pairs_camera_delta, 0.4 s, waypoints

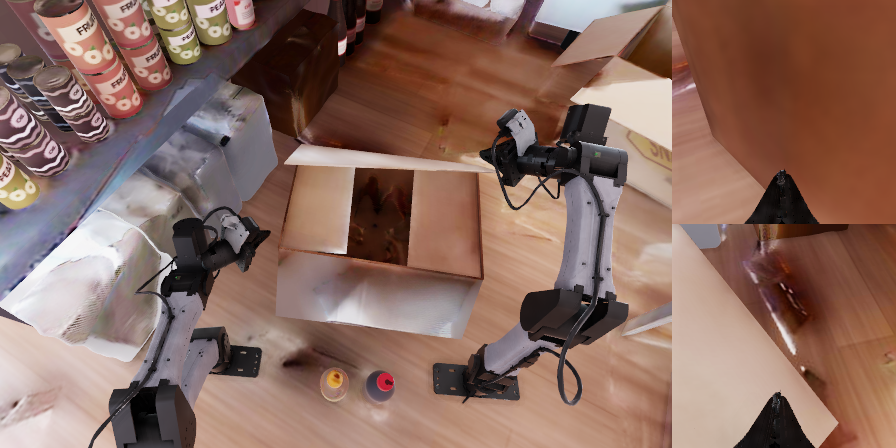R 320 -147 794, -57 -24 78, 70 -63 32, 0. L -167 25 879, 73 -36 58, 62 71 -34, 0. Camera 975, 1 -48 -88

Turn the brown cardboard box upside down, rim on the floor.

R: position x=-13 y=+75 z=+27 rotation rx=-10.0 ry=+6.6 rz=+1.4 | L: position x=+16 y=+44 z=+36 rotation rx=+0.5 ry=+5.7 rz=+4.9
